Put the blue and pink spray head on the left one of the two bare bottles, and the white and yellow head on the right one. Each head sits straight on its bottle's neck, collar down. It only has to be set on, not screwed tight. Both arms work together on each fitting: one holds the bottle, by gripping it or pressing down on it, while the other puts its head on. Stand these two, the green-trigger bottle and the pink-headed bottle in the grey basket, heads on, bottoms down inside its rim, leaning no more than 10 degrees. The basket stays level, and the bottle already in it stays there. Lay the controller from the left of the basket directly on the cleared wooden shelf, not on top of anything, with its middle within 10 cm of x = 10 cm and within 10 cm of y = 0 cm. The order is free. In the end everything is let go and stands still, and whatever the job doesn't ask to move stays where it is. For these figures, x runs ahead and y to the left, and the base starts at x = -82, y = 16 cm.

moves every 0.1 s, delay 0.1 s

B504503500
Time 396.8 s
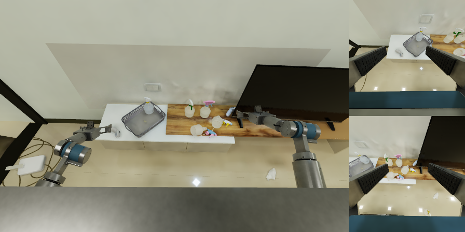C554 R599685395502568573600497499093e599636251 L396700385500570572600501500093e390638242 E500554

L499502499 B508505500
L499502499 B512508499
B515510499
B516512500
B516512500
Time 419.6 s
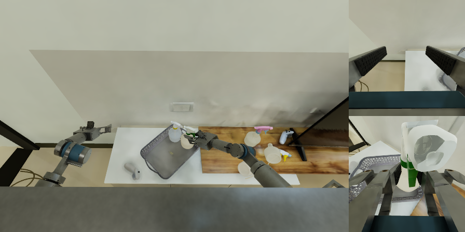C554 R519721382451565558576500565031e601637265 L398702387498570572600501501093e394640244 E500554

hold
R498504500
R497508500
R496516500
R495523501
R496525501
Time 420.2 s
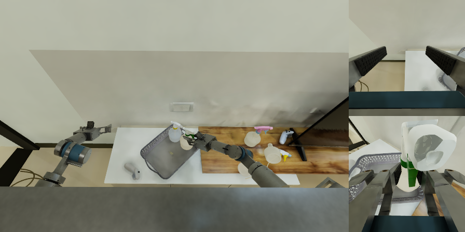C554 R518724382451565558576499565031e599637266 L398702387498570572600501501093e394640244 E500554

R497525501
R499521500
R498514501
R500509500
R499504500
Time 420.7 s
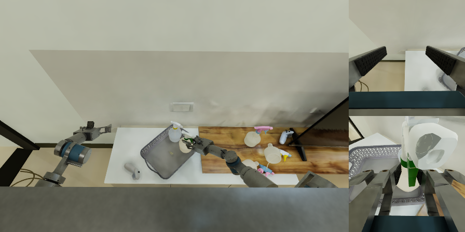C554 R517737382451565558576499565031e590636270 L398702387498570572600501501093e394640244 E500554

R500503500
hold
hold
hold
R500500500500500501524
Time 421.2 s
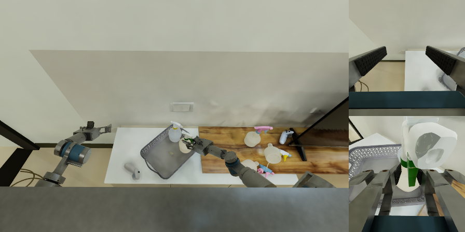C554 R517737382451565558576499565031e589636270 L398702387498570572600501501093e394640244 E500554

R500500500500500501525
R500501500500500501518
hold
hold
hold
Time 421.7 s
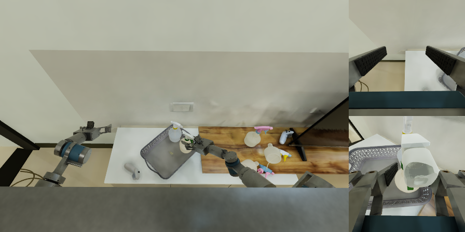C554 R518737383450564559576500565053e588636270 L398702387498570572600501501093e394640244 E500554

hold
hold
hold
hold
hold
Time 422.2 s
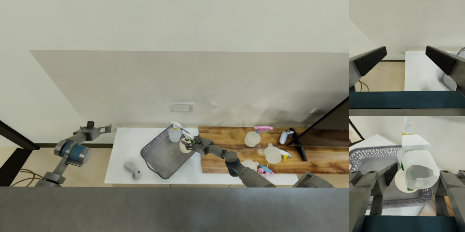C554 R517737383450564559576500565053e589636270 L398702387498570572600501501093e394640244 E500554

R502498498
R503496496
R508491491
R513486486
R519481481
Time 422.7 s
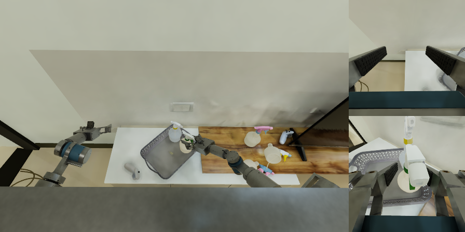C554 R518732381449563559577502564053e595637267 L398702387498570572600501501093e394640244 E500554

R525478477501500498500
R535481480501504497500
R541484485500508498500
R548490491499512499500
R556493497499517499500
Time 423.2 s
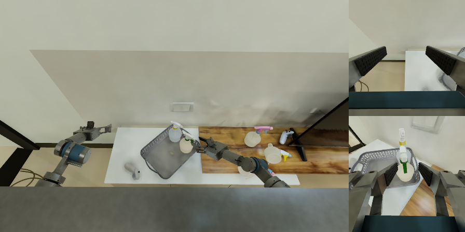C554 R534721372456564563582501557053e609639250 L398702387498570572600501501093e394640244 E500554

R557496500499519499500
R560497502498520499500
R558496501498520499500
R557497501499520499500
R557497501499520500500
